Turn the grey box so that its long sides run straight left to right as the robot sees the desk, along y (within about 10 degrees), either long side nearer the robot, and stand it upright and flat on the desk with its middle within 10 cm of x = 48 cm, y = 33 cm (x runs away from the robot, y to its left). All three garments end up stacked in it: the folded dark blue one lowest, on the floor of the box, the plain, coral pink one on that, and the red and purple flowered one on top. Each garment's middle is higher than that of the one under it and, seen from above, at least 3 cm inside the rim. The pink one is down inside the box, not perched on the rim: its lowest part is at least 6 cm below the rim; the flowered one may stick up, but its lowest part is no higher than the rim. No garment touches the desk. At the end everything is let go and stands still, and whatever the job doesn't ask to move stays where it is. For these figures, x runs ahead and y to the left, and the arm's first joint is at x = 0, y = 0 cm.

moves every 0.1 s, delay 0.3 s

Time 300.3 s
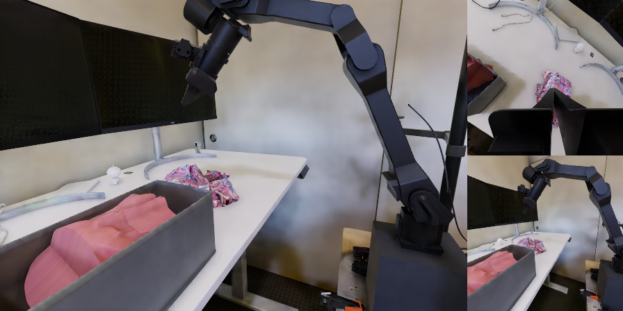C514 R471505390437577514486471595005

R500500500500500500538
R500500500500500500525
hold
hold
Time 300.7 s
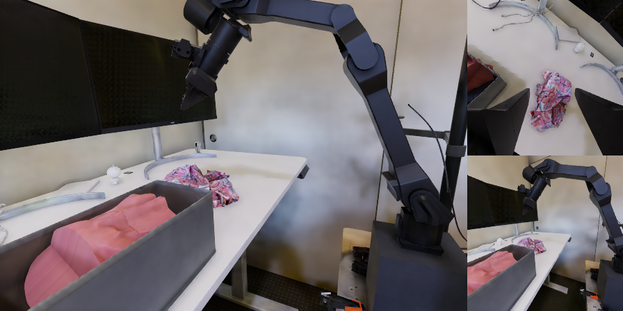C514 R471505390437577514486471595071

hold
hold
hold
hold
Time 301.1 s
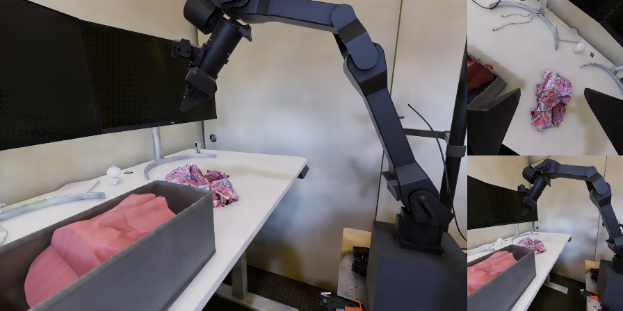C514 R471505390437577514486471595086

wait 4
R497511504500503497500
R491538513499512491500
R486571523498522484500
R488593528500528480500
R494597526504528479500
R500582520506524483500
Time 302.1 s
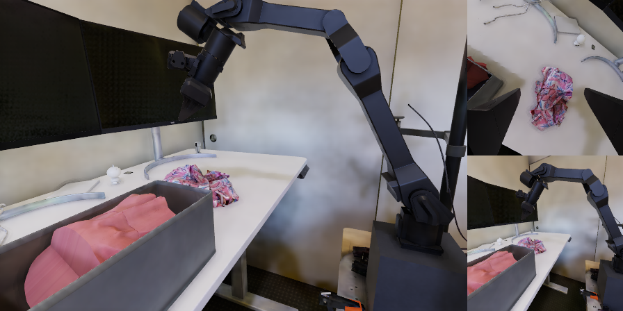C514 R469514393445581519494473596086

R503552513505516489500
R502520505502507496500
R501502501
hold
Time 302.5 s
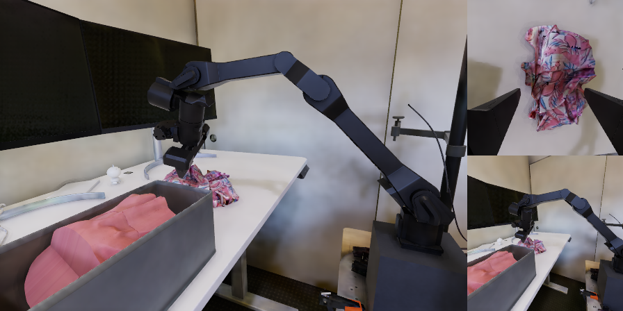C514 R468549401478590538519466592086

hold
hold
R498505501
R496511503501501499500
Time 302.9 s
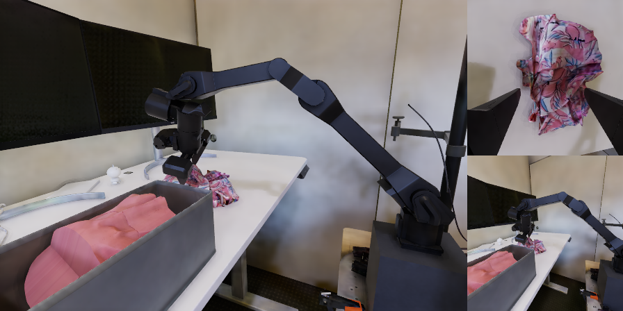C514 R468552402482590540521464591086

R496515503
R497511503
R497510502
R496512502500501500500
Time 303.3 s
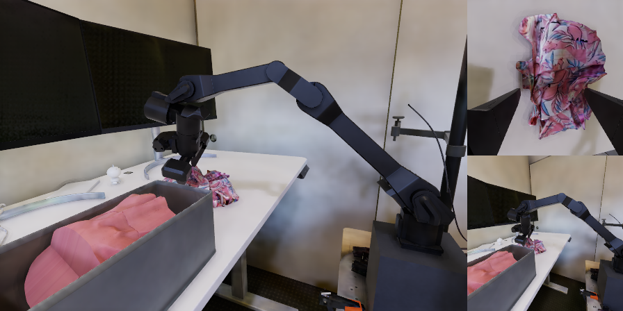C514 R467555403482590540521463591086

R496513502
R496511502500501499500
R498510502
R500509501500501498500
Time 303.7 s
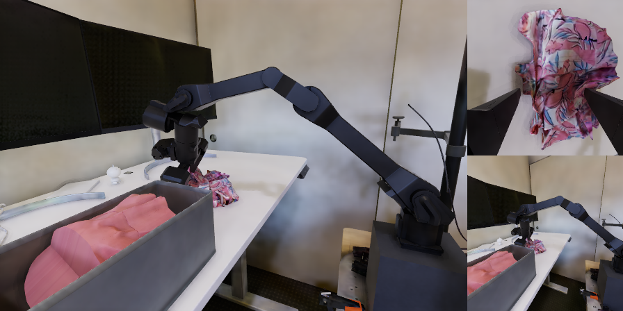C514 R466559403483590541522463590086

R500510500
R500508500499500498500
R500508500
R501507500
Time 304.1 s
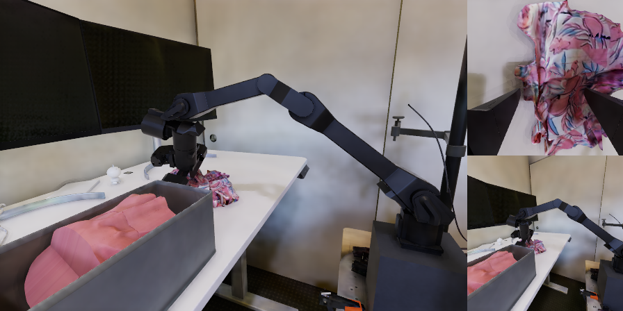C514 R466564404485590541522463590086

R501506500500500499500
R500505500
R499504500499500499500
R500505500
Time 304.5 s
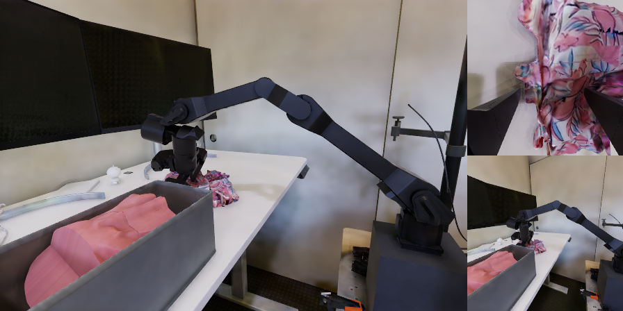C514 R466566404486591540521464591086

R500504500
R500505500
R500504500
R500505500
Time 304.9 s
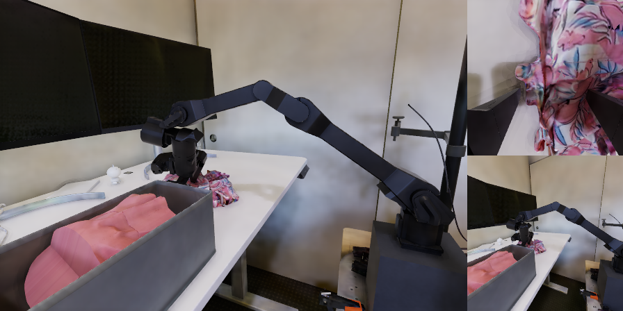C514 R466568404488591539521464591086

R500505500
R500504500
R500505500
R500505500
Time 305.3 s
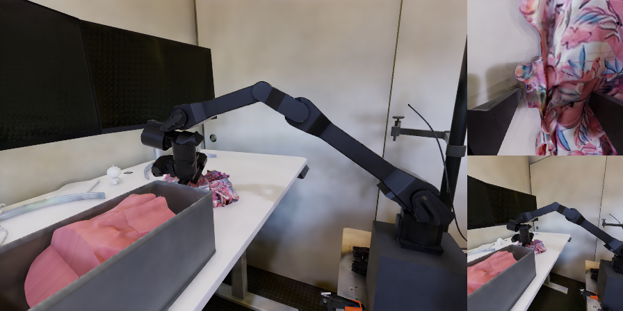C514 R466570404488591539521464591086

R500504500
R501504500
R501504500
R501504500
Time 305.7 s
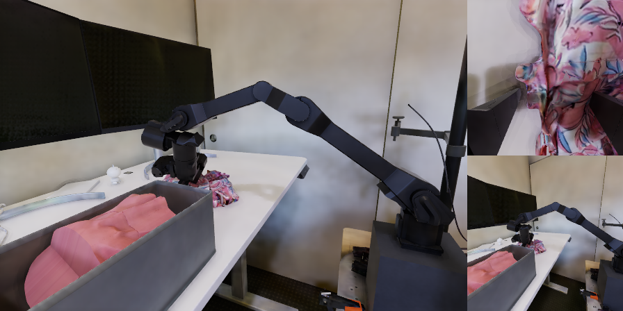C514 R466570404487591539521464591086

R501503500
R500504500
R500504500
R501503500
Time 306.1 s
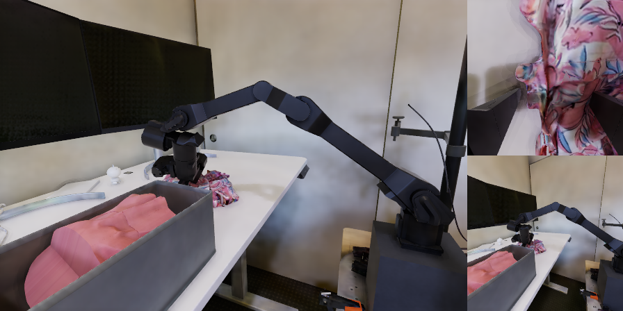C514 R466570404487591539521464591086

R501503500
R501504500
R500503500
R501504500
R501503500
